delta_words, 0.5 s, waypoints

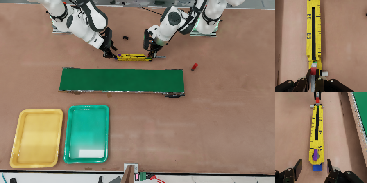R -139 966 594, 57 82 -2, -3 0 -100, 54. L 95 976 588, -26 97 1, 3 0 100, 13. Camera 1036, 1 95 32, 100 -1 0

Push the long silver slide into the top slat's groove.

R right 16 down 25 tipaway 0 close 1 L right 0 tipaway 0 close 13
